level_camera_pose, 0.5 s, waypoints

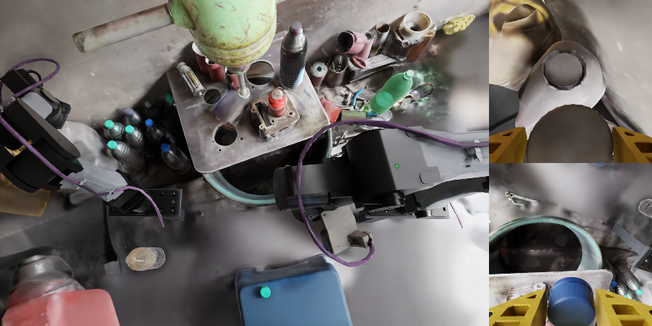R 67 559 88, -22 97 -1, -88 -21 -44, 29. L -646 732 363, -57 81 15, 26 0 97, 56. Camera 812, -9 95 29, 100 9 0
R517640272478597499412479456029 L338683341443581515526500597056

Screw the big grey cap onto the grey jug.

R520640272483599501412485456018 L336681340440578514523500597045
